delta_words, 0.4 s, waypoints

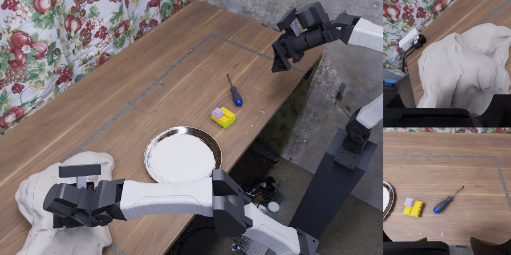R 309 752 941, -60 69 40, 55 0 83, 74. L -309 831 412, -58 63 52, 82 43 39, 48. Camera 974, 1 76 66, 100 -1 0

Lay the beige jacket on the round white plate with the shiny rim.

R right 0 L right 7 down 29 near 2 tipnear 1 ccw 1 tipright 4 close 2
